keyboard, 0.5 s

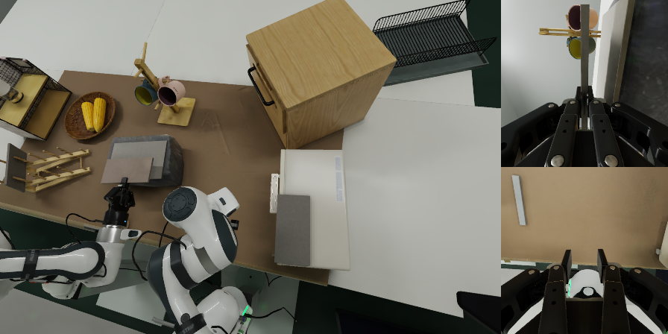R -205 758 79, -2 100 -2, 99 2 -15, 34. L -579 756 244, 4 3 100, 4 100 -3, 9. Camera 921, -14 93 34, 99 15 0

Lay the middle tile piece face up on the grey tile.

R> a32 f8 w4 e1 x1 L> d1 f12 s1 x9
